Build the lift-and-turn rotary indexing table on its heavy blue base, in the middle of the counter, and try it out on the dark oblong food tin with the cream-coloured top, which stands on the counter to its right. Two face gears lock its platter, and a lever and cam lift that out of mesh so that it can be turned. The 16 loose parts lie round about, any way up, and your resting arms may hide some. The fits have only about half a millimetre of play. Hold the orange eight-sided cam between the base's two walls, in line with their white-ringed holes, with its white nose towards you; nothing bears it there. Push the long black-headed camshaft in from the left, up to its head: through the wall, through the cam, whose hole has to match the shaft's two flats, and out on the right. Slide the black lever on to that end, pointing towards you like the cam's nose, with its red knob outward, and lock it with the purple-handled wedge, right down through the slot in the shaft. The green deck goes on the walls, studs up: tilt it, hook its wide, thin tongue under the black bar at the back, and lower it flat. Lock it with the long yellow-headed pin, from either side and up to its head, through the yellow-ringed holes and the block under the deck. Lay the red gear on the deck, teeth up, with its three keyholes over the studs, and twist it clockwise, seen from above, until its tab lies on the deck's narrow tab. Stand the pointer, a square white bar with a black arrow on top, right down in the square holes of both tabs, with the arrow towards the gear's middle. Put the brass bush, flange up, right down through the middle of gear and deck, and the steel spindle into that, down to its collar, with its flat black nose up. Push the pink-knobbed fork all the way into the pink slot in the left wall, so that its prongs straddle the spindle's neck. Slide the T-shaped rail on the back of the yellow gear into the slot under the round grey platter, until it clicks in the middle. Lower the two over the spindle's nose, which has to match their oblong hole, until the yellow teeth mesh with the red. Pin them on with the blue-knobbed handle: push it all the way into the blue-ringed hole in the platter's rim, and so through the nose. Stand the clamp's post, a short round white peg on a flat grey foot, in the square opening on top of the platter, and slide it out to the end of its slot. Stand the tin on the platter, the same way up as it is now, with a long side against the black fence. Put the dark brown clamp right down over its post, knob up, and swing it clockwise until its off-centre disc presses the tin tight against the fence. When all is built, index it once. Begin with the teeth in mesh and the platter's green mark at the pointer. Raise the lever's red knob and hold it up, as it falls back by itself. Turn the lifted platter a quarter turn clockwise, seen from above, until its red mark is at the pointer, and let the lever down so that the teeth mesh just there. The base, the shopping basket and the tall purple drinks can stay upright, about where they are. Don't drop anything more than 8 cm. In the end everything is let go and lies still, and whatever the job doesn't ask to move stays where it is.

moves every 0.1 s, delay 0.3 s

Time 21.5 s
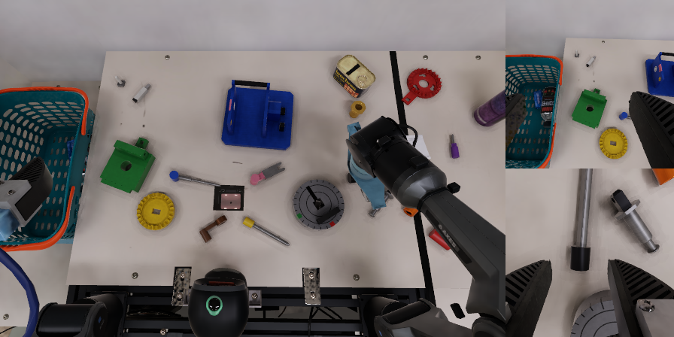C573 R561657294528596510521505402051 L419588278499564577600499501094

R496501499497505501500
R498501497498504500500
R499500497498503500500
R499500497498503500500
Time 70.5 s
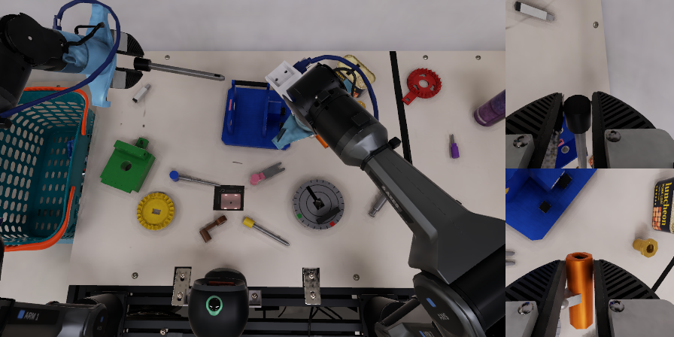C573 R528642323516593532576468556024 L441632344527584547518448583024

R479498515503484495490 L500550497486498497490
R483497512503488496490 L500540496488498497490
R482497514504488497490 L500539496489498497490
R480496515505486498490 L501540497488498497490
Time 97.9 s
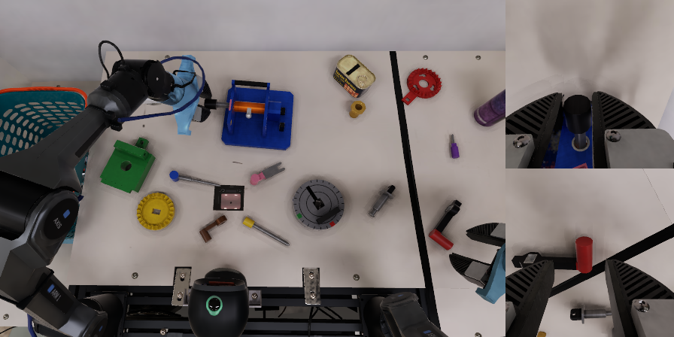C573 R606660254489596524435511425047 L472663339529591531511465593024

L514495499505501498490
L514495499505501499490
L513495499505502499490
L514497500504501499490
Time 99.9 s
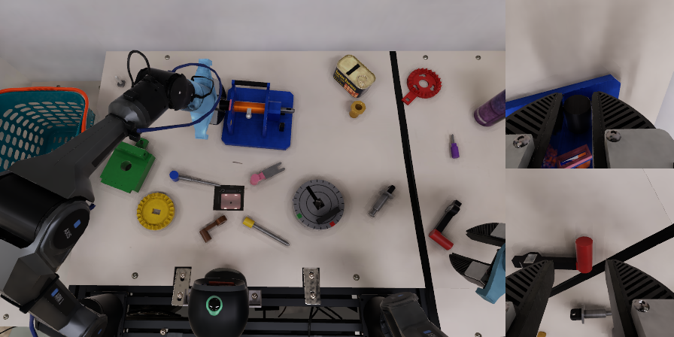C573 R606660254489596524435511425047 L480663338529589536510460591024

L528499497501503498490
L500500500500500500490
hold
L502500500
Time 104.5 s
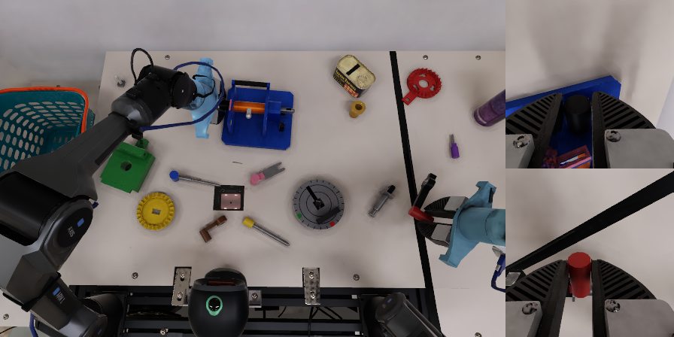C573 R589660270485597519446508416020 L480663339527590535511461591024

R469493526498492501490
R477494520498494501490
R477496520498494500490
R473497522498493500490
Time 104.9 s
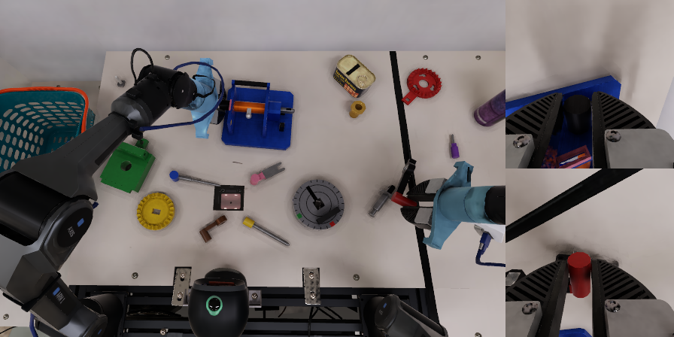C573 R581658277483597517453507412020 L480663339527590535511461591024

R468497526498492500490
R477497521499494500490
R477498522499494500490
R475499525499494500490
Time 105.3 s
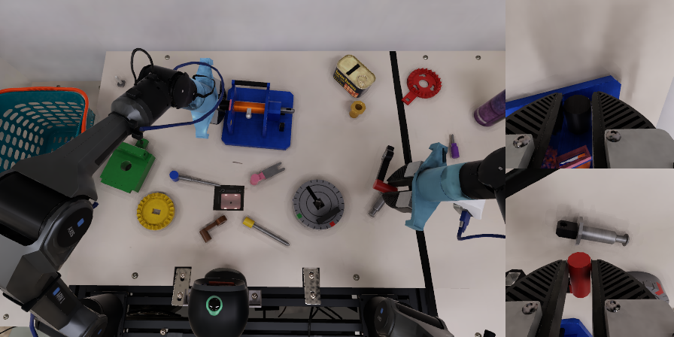C573 R571657284480597513460504408020 L480663339527590535511461591024

R469499529499492500490
R476498522499494500490
R476499522499494500490
R473500524499493500490
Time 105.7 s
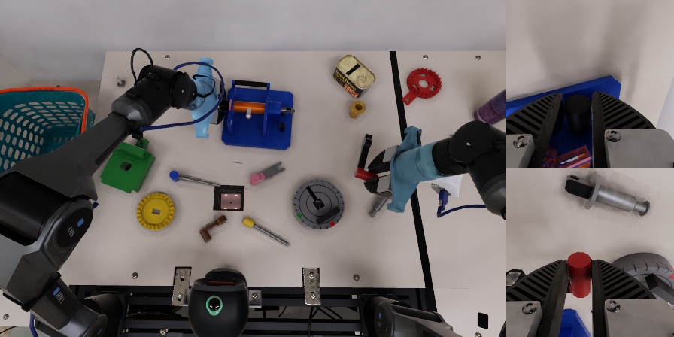C573 R563658292479597509467502406020 L480663339527590535511461591024

R469501527498492500490
R476500520498493500490
R475500519498493499490
R474501519498493499490
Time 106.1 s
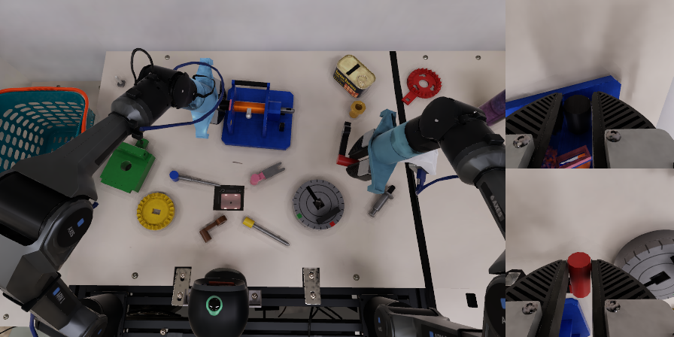C573 R554659300478597507474501403020 L480663339527590535511461591024

R474501520498494499490
R478501517499494500490
R487499510499496500490
R489499507499497500490
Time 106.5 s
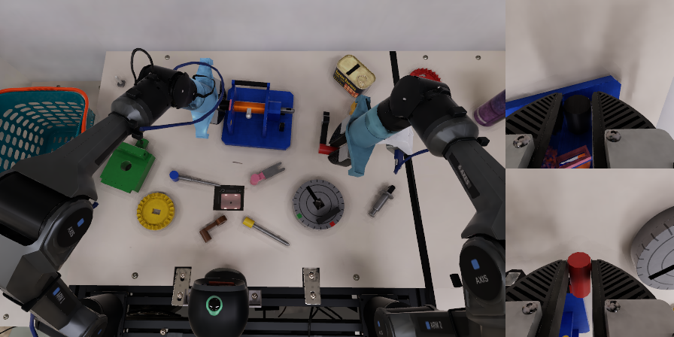C573 R545660308477597503482499402020 L480663339527590535511461591024

R489498506
R489498506499497499490
R490497505
R492497504
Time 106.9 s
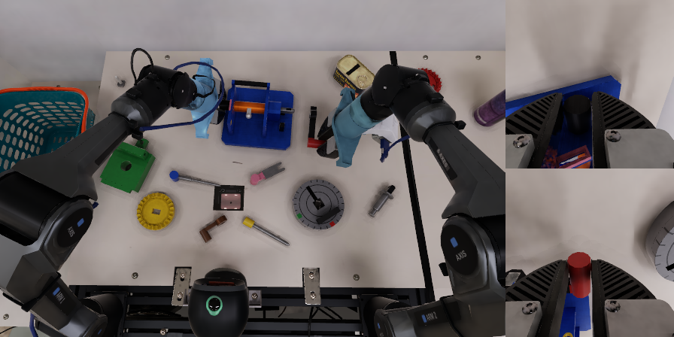C573 R540661312477597501486498401020 L480663339527590535511461591024

R492498504
R493498504500498499490
R493498504
R495497503
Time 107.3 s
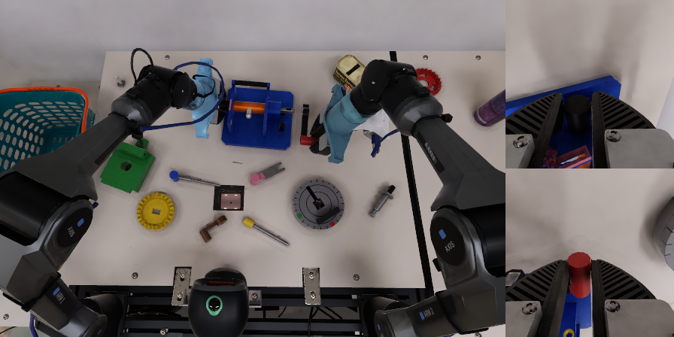C573 R536662313477597500487497401020 L480663339527590535511461591024

R498496501
R500496500
R501496500
R501496500
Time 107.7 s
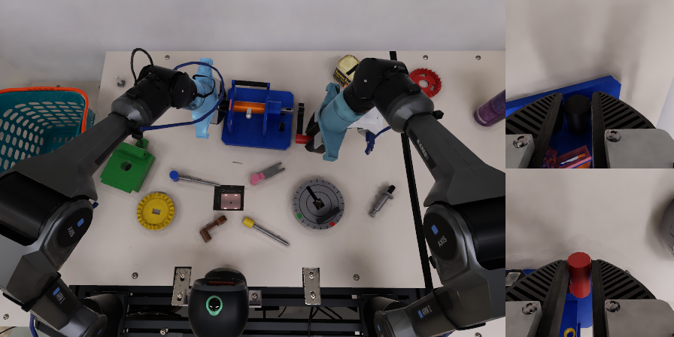C573 R534662315477597500488497401020 L480663339527590535511461591024

R501496500
R500496500
R500497501
hold
hold
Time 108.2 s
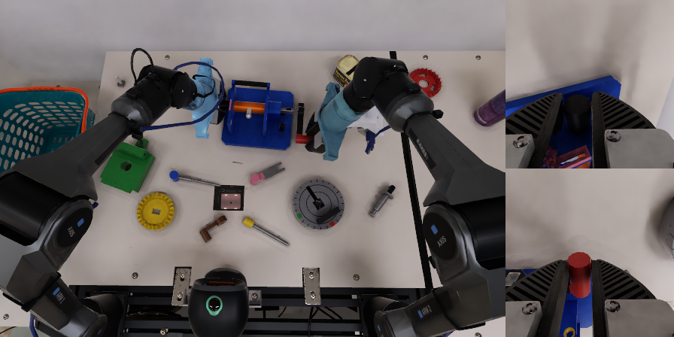C573 R534662315477597499489497401020 L480663339527590535511461591024

hold
hold
R495498500499500502490
R490497500499500503490
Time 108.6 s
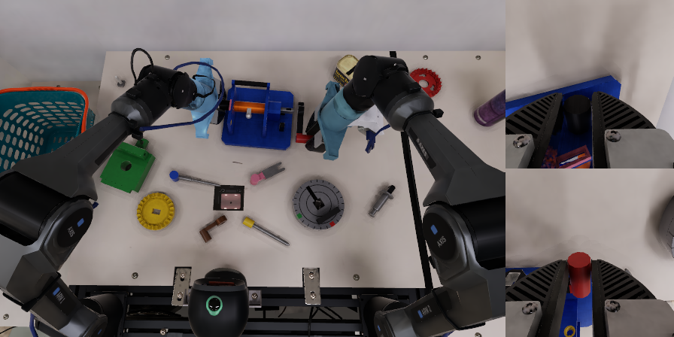C573 R534661315478597499489497401020 L480663339527590535511461591024

R490497499498500503490
R493500499499500502490
R497502499499500500490
R496502500499500501490
R493501500
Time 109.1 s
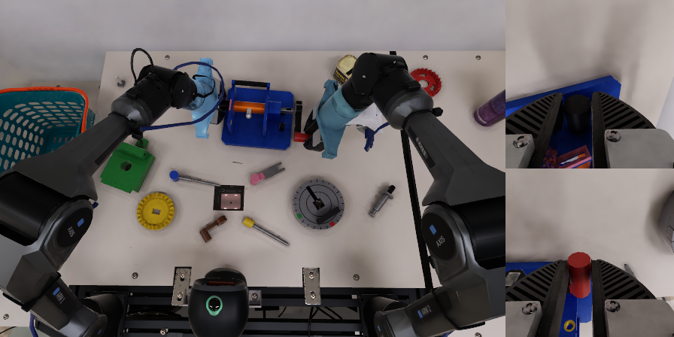C573 R533660315476597499490497401020 L480663339527590535511461591024

R493501500
R496501500
R499502500500500500490
hold
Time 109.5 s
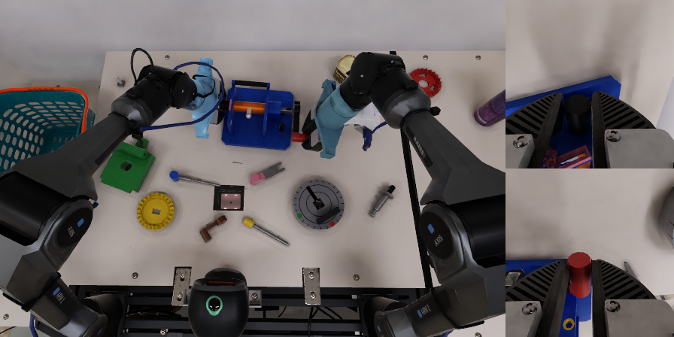C573 R532660315476597499490496401020 L480663339527590535511461591024

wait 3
R497501501
R494501501
R494501502
R492501502500499500490
R491501502
R492501502
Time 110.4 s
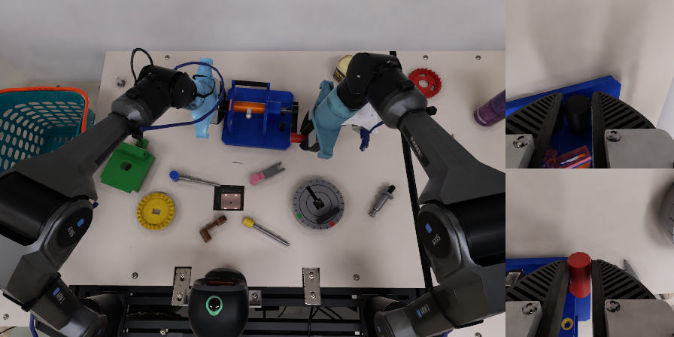C573 R530661315476597498489495401020 L480663339527590535511461591024

R493501502
R493501502
R494500501500499499490
R494500501
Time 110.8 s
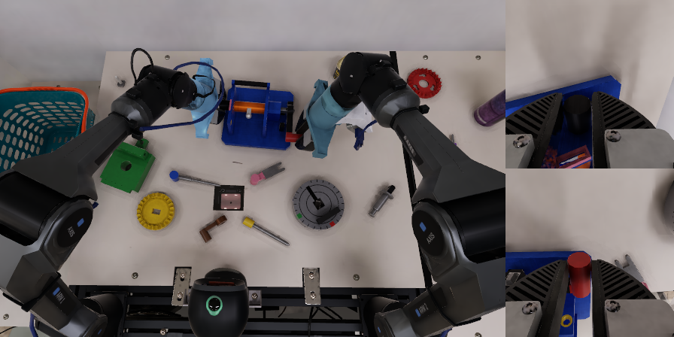C573 R528661315476597498491496401020 L480663339527590535511461591024

R493500501
R492500501
R491500502
R490501502
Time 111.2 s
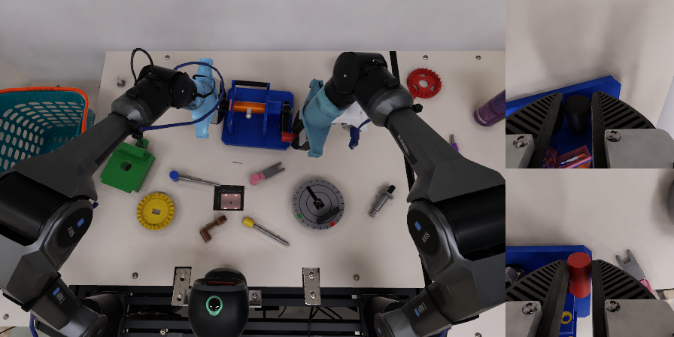C573 R526661316477597498491496400020 L480663339527590535511461591024

R490500501
R489500502
R487501502
R485501502
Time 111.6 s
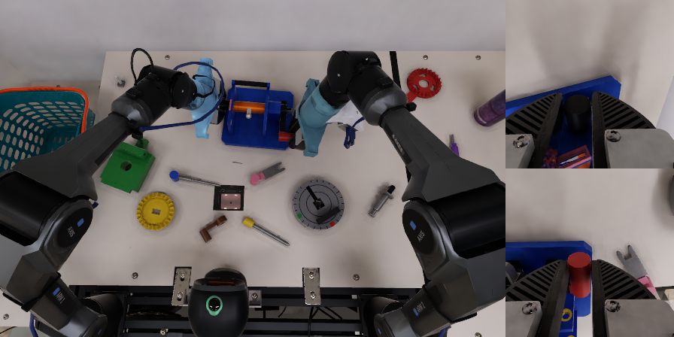C573 R524661316478597498490495401020 L480663339527590535511461591024

R483501502
R481501502501498502490
R500500500500500500490
R500500500
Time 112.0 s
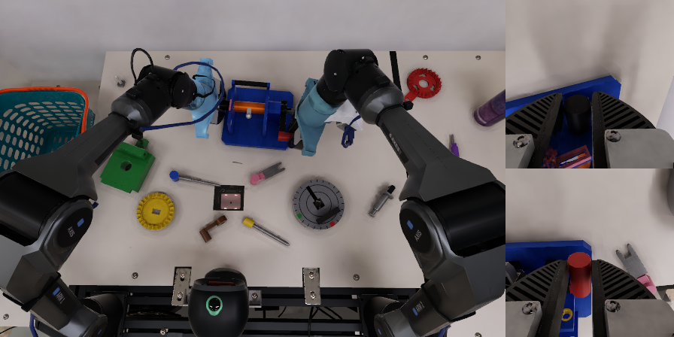C573 R524660316479598497489494401020 L480663339527590535511461591024

hold
R498500500
R498500500500499500514 L501500500500500500514
R498500500500499501508 L501500500500500500508
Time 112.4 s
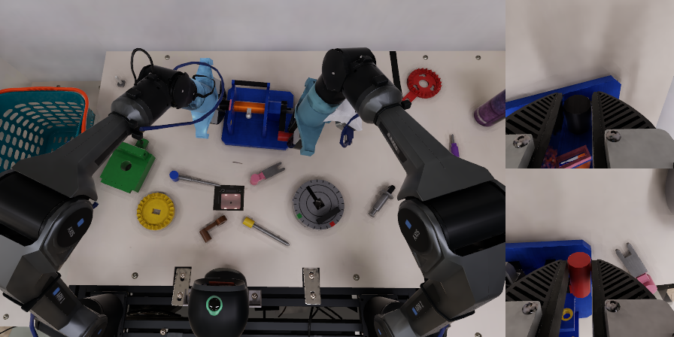C573 R524660315480598496488494401020 L480663339527590535511461591024

R498500500500500501506 L501500500500500500506
L495502499
L491502500
L491502500
L492502500
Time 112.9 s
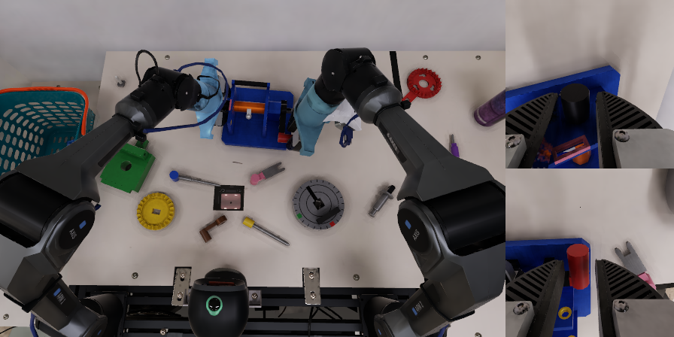C573 R523660315479598496489494401028 L483662338529589536512459591032

L494502499
L496502499
hold
hold
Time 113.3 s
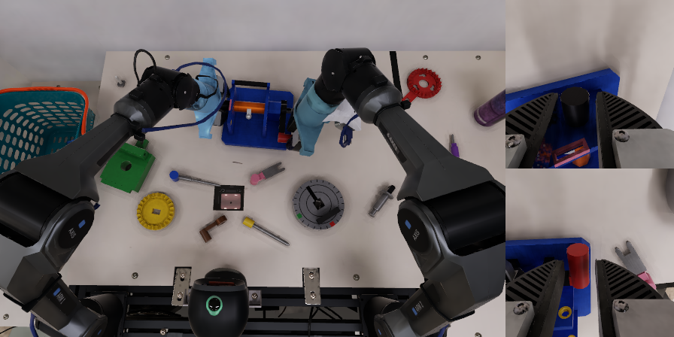C573 R523660315479598496488494401028 L482662339529589536511460591032

hold
R513496499500505501500 L495489493
R526491499500511503500 L491477487499502500500
R538492497500515504500 L489474484500506500500
R544494496500518504500 L489474485502510500500
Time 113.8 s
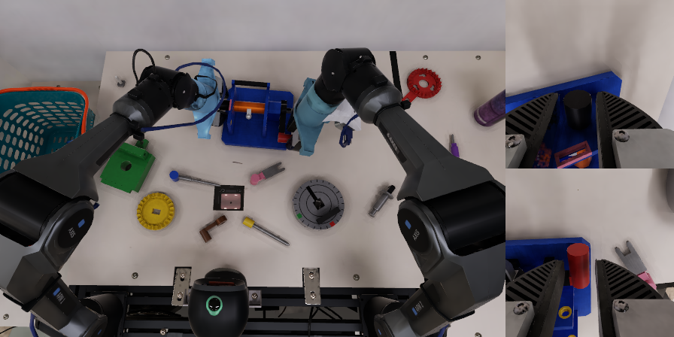C573 R523660315479598496488494401028 L481663338528589535511461591032

R536498496500514503500 L493482488502510500500
R535500496500515503507 L494487488502513500504
R537500496501516503506 L494489488503516501500
R531499496501514502500 L496491490503514501500
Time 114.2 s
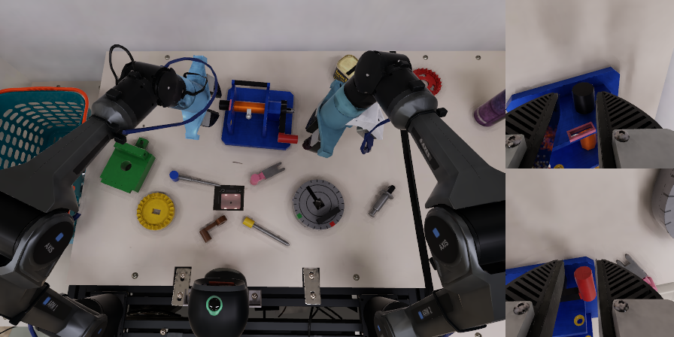C573 R534659314475597499473492404028 L477656334529590534517461590032

R534499496501515502500 L495489490505516501506
R537500496502517503500 L494488489506518500506
R530500497502514503500 L495490490505515500500
R533500497502516502506 L494489490506516500506
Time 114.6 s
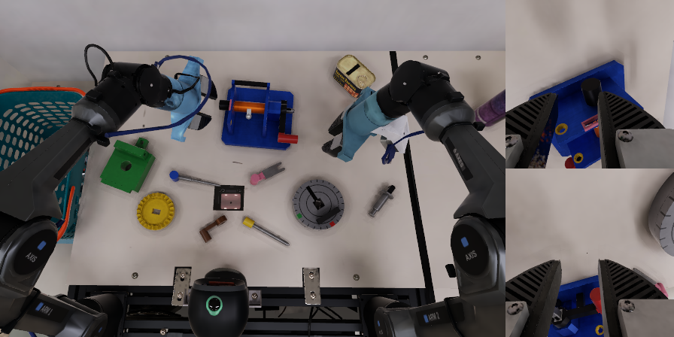C573 R544659312473596503459491409034 L474653332532589531529459586035

R536499496503517502506 L493488488507517500506
R529499496502514502500 L496490489506515499500
R532499496503515502500 L495489489507515499506
R536499496503517502500 L494487488508517499506
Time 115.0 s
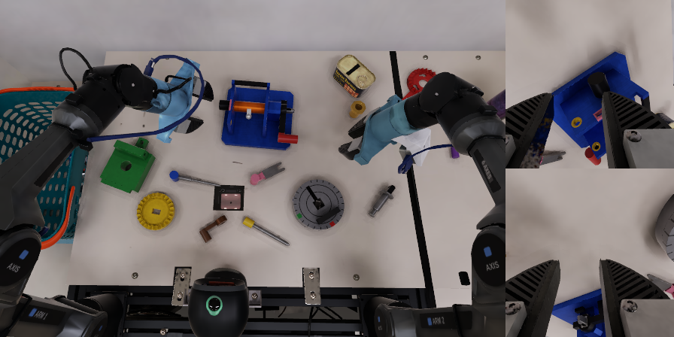C573 R555660311471595510442491419037 L471651329537588530546455577044

R529499497503514502500 L495489490507514499500
R532500497503515501505 L495488489508514499506
R535500496503517501505 L494487488510516499505
R528500496503513501500 L496489490508513499500
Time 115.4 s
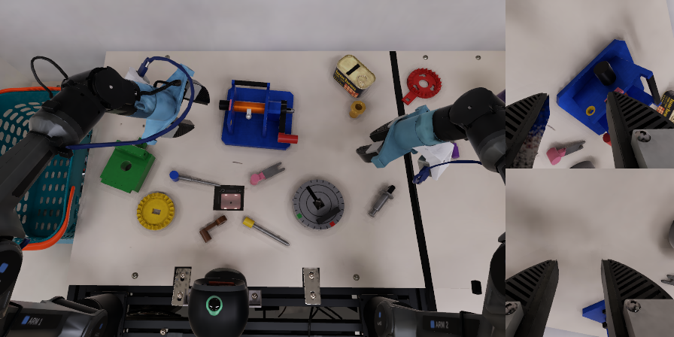C573 R565660309472594518428492431039 L468648326542586529558450564051

R532500496503515501500 L495488490510514499506
R536500496504517501500 L493488489511515500506
R530499496503514500500 L495489490509512499500
R532499496504514500500 L495488490511512499506
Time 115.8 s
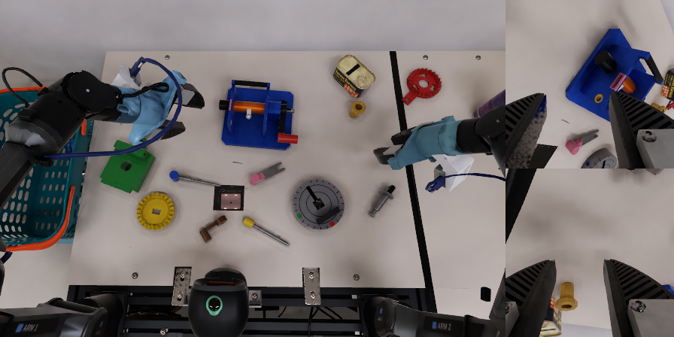C573 R574660308474593525418493443044 L464646323547584529567445550057

R536499495504516500500 L494487489512513499506
R531500496503514500500 L496489491511512499500
R534500496504515499500 L495488491512512500500
R537500495504516499500 L494488489514512500500
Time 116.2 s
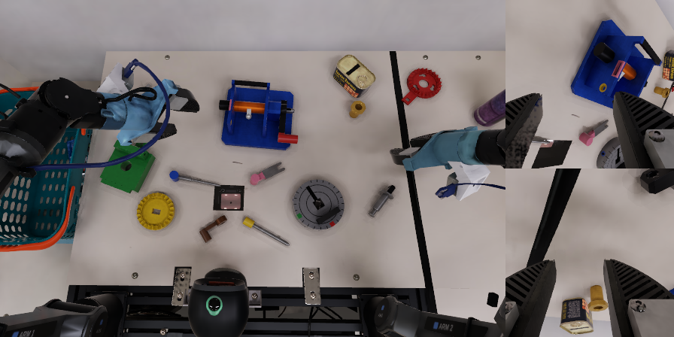C573 R583661307478592531411494456044 L462644320550581530573442536063

R533500495504514499500 L495489490512510500500
R535500495504515499500 L495488491513510500500
R538500495504515499500 L495487490514511500500
R535500496503514499500 L495488491513509500500
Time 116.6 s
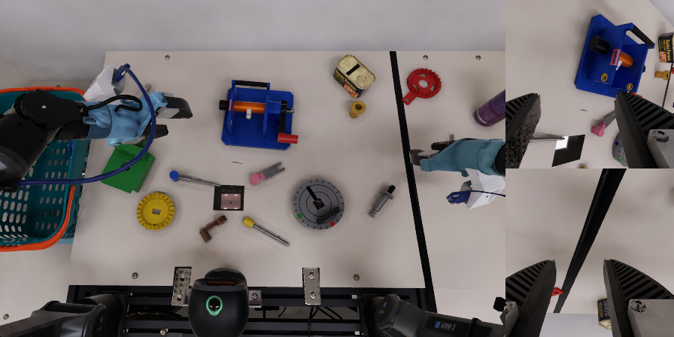C573 R595661306485591539403495474044 L458641317554577534577438516067

R537502495503514499500 L496488491514509500500
R540503494503515499500 L495488491515509501500
R539502495504515499500 L495489491514508501500
R527501498503510499500 L494487490517509502500
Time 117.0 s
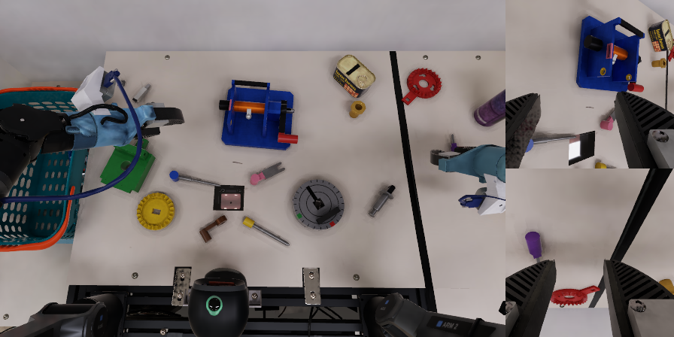C573 R606661305493589545400497490044 L455638315557573538579439500067

R514499500502504499500 L493486489519509502500
R505499501 L492485488521509503500
R503499501 L492484488522509504500
R503499501 L492484488523508506500
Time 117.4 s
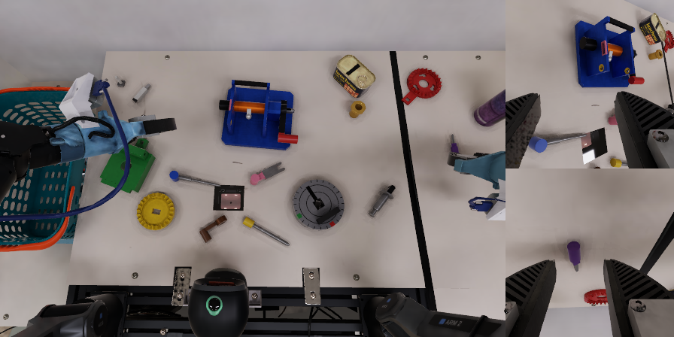C573 R615662304500588548400498505044 L452636312559568544580442482067

R503500501 L492485489523507506500
R502500500 L496489492517504504500
L497489493515503504500
L497489494514502504500
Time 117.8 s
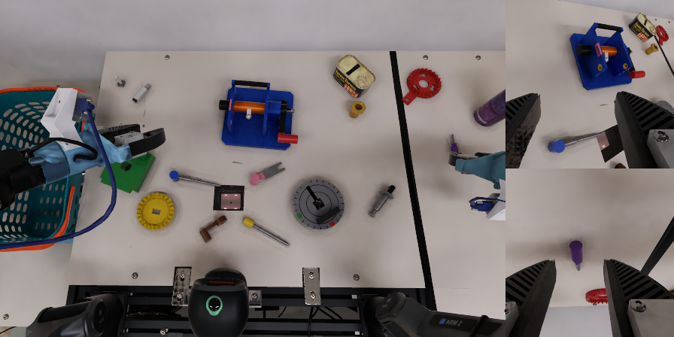C573 R616662304501588548400498505044 L448632309559560553581454463067

L496490494514502504500
L497492496510502502500
L498492497510501502500
L498491496511501503500
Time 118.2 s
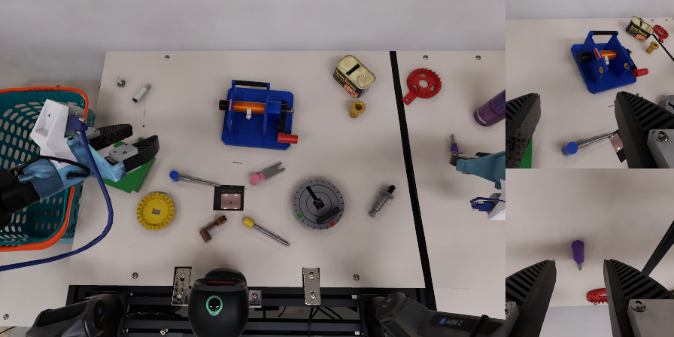C573 R616662304501588548400498505044 L446630307558555559581465454067

L498491495512501503500
L497491495512501504500
L499493497508501502500
L501494498505501500500
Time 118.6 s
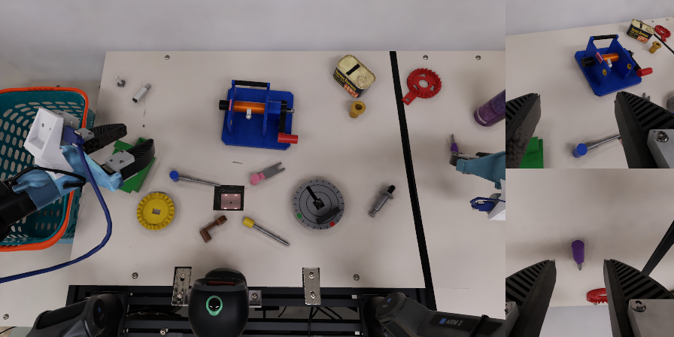C573 R616662304501588548400498505044 L444628305556551565582475448067

L502495499
L503496499
L503496499
L503496499
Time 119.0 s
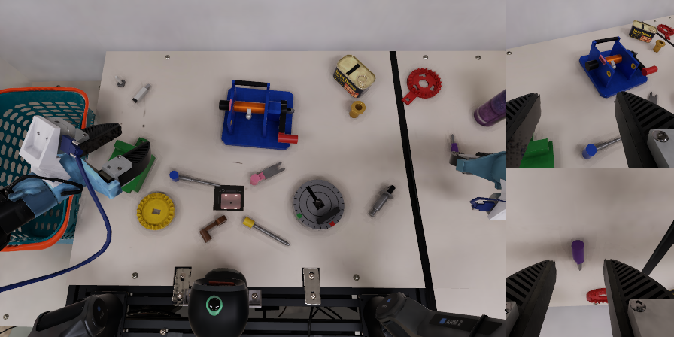C573 R616662304501588548400498505044 L443627305555548568582483446067

L502496499
L501498500
hold
hold
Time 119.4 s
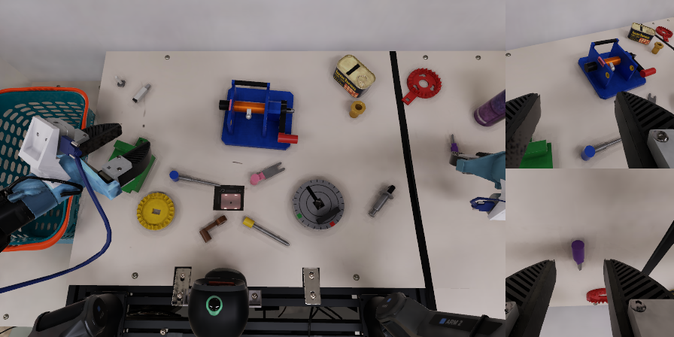C573 R616662304501588548400498505044 L443627304556547568582482446067

hold
hold
R501507507499500499500
R501512512
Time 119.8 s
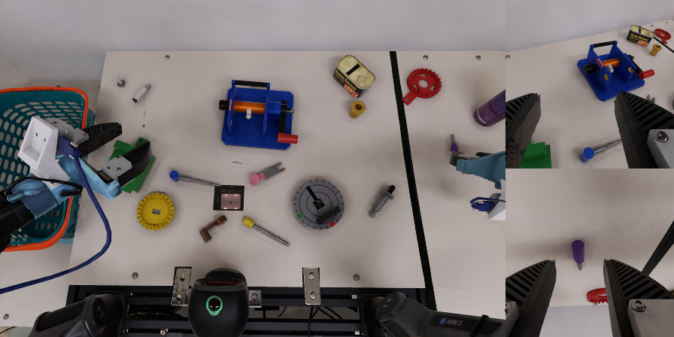C573 R616662304501588548400498505044 L443626304556546569582482445067

R502514514500500498500
R500513513
R500511511
R499509509
R499508508
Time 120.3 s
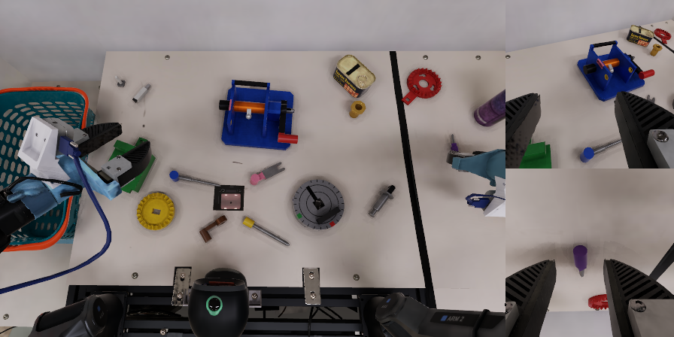C573 R617666306502588547400500505044 L443626304556546569582482445067

R499507507
R499506507
R499504504500500500500
R500502501500501500500
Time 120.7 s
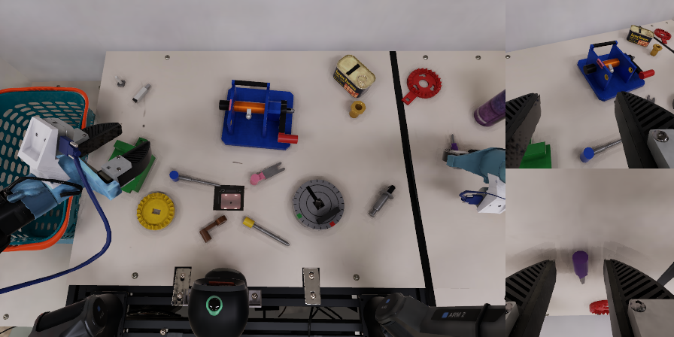C573 R617670308503588548400500506044 L443626304556546569582482445067

hold
hold
R498501501
R497501501
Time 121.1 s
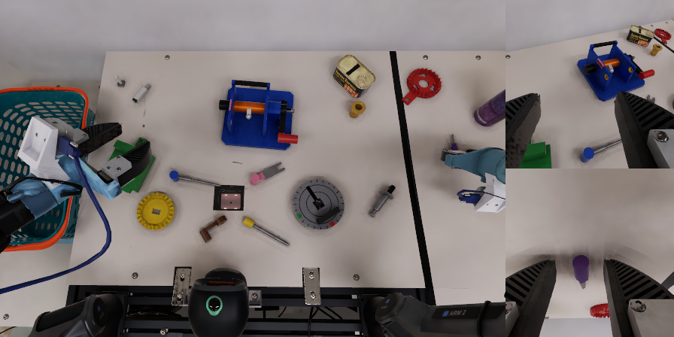C573 R618671309503588548400500506044 L443626304556546569582482445067

R498500501
R498501500
R498501500
R499500500499500501460
R499501499499500501460
R499501499499500500470
R499500500500499500486
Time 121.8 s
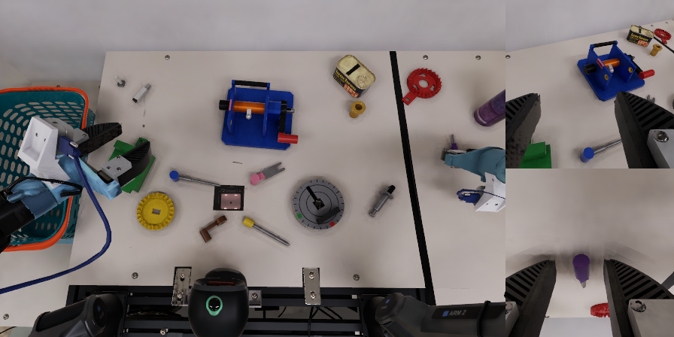C573 R618671309503588548400500506037 L443626304556546569582482445067

R499500500500499500486
R499500500500499500486
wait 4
R496489501499496497490
R492479502499493495490
R488480502498488490490
R486484502498485487490
